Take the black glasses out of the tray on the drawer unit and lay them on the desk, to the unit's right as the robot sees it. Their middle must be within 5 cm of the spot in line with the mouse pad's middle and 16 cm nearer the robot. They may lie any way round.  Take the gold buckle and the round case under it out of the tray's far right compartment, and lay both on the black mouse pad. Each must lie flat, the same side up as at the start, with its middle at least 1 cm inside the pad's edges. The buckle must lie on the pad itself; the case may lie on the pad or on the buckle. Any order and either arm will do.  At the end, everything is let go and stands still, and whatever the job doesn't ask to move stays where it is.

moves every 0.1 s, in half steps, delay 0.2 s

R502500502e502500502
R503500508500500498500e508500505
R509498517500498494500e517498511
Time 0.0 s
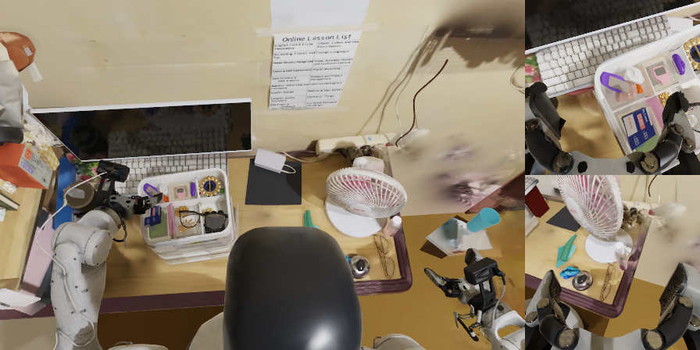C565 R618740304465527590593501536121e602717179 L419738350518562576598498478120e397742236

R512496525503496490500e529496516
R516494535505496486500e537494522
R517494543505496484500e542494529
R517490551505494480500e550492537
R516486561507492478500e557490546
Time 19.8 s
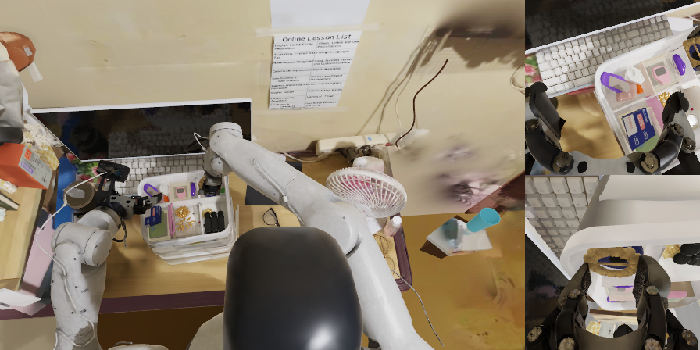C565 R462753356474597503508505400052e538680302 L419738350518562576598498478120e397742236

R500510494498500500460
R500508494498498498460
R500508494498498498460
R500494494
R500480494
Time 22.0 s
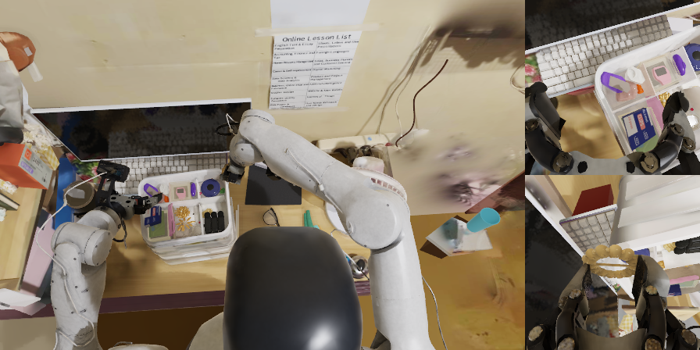C565 R481742362476597509479504402050e556667303 L419738350518562576598498478120e397742236

R565498516498526500490
R561498516498524500490
R563498516498526500490
R569500518498532500490
R551500513500522500490
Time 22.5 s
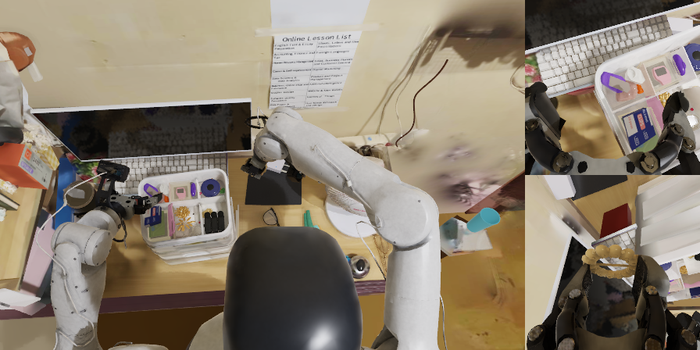C565 R497741366478597513457503410050e568665303 L419738350518562576598498478120e397742236

R541506511500524500490
R543514513498532500490
R547536515498528500490
R541554517498520500490
R539568513498518500490
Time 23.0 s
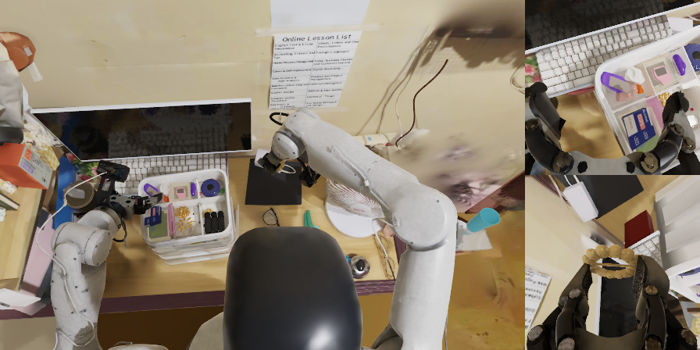C565 R509743370482597518435502424050e575664302 L419738350518562576598498478120e397742236

R525572510498518500490
R512576505498516500490
R502580502498516500490
R500552500498510500490
R500552500498506500490
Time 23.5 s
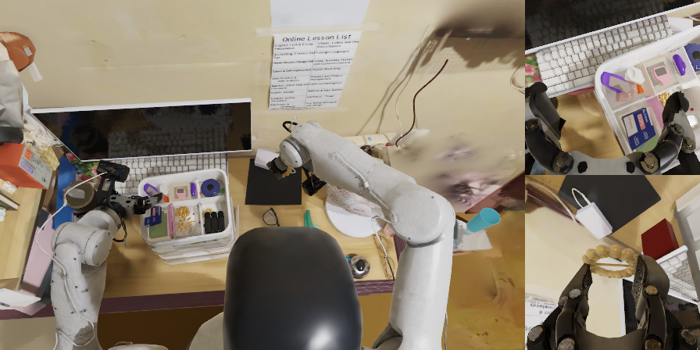C565 R515759374484597521424502435050e577671305 L419738350518562576598498478120e397742236

R500562506500508500490
R502582500498508498490
R500554498
R502552498
R502562504
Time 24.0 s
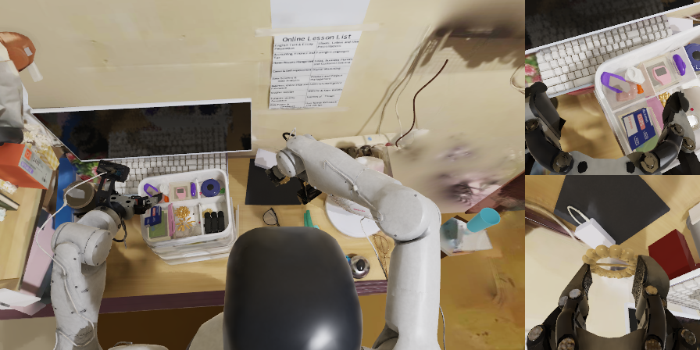C565 R515774374486597521420501441050e574679308 L419738350518562576598498478120e397742236

R502580498
R500554498
R500552498
R500562502e472530504
R502574498e468536502
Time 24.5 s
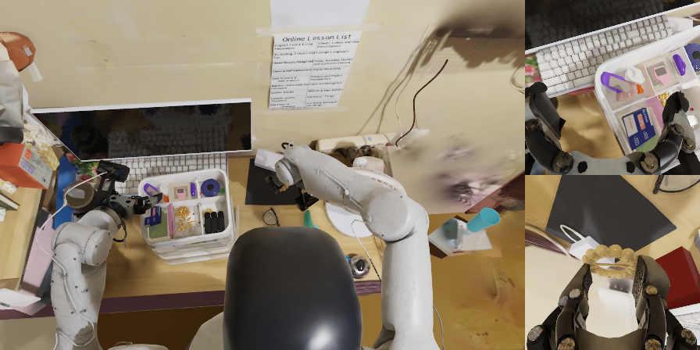C565 R515787375486597521419501441050e571687309 L419738350518562576598498478120e397742236

R504568500
R504558500
R502550496
R502532498
R500526500e476508498
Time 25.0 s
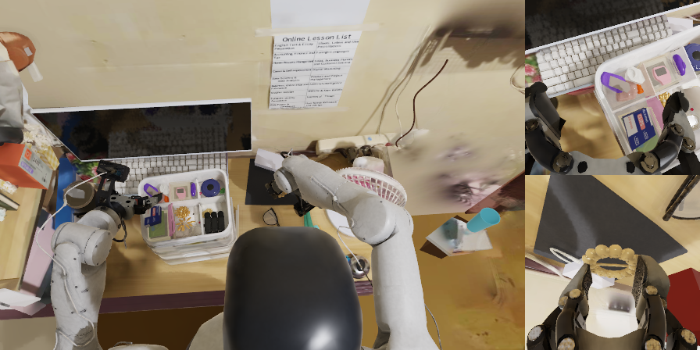C565 R515802375486597521419501441050e565696309 L419738350518562576598498478120e397742236

R500524502e472504498
R504522502
R504518502
R500516498
R500512498
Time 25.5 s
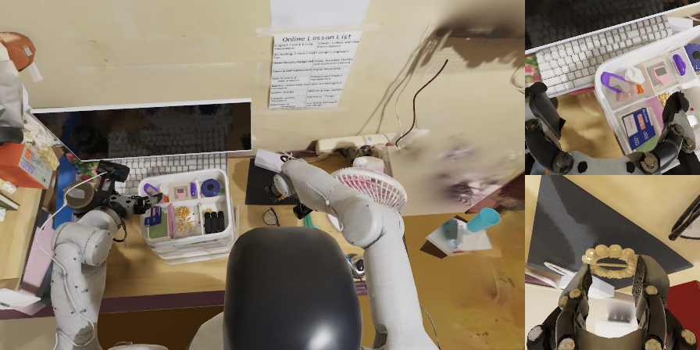C565 R515808375486597521419501441050e561699309 L419738350518562576598498478120e397742236

R500510500
R500510500e480500499
R500512500e476498498
R504510502
R504504504500500498514
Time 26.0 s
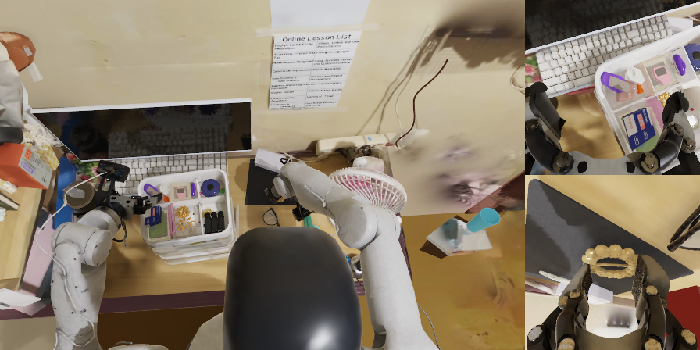C565 R514811374486597520419500441050e559700309 L419738350518562576598498478120e397742236

R500502500500500500511
R500502500500500500510
hold
hold
hold
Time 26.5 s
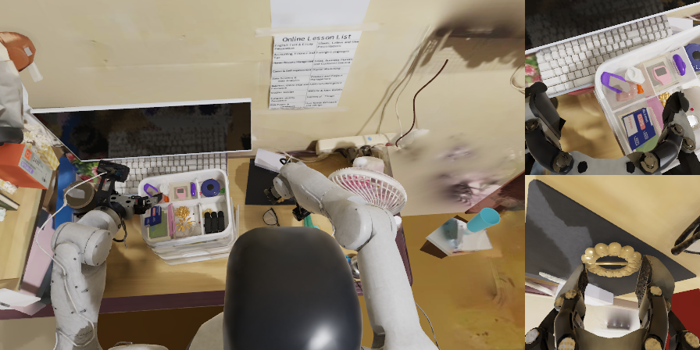C565 R515811375486597521419501441060e558699309 L419738350518562576598498478120e397742236

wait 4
R500474498
R500450500
R500414506
R500396504
R498382504
R500378502
R498376502
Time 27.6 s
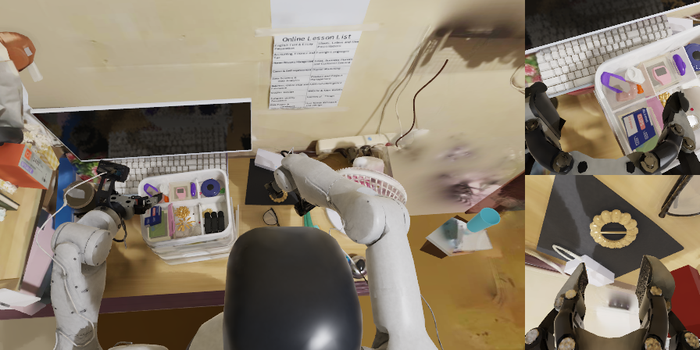C565 R515795374487597520419501441060e561687309 L419738350518562576598498478120e397742236

R498376502e514414477
R498376500502492502487
R502376498504482500487
R498378496504478500491
R491378491502476500500
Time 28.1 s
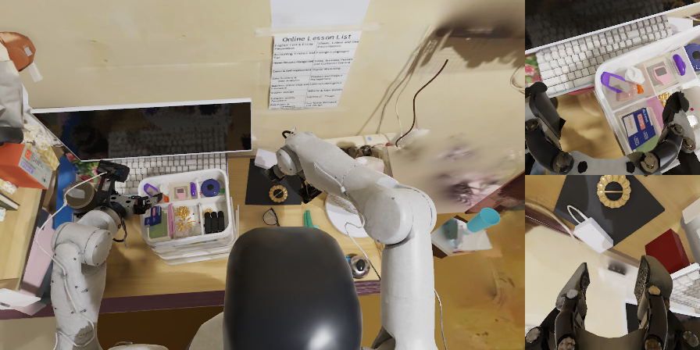C565 R515766373485597519422501438053e565667304 L419738350518562576598498478120e397742236

R467400486502472500500
R447420485504470500500
R437456482504466500500
R441476484504464500500
R437494482502466500500
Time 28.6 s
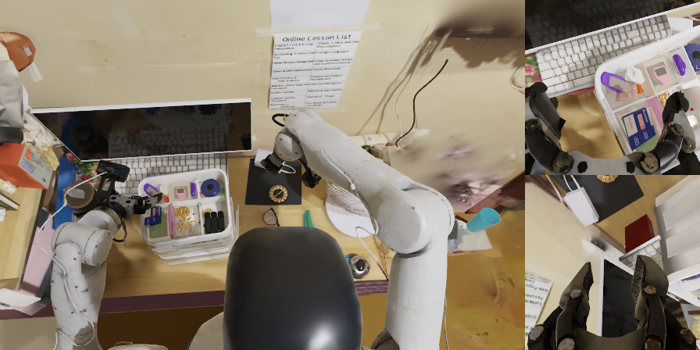C565 R508743369481597516440502420048e566656298 L419738350518562576598498478120e397742236

R429500481502468500500
R439502482500474500500
R439502482500476500500
R433502484502474500500
R435502482502476502500
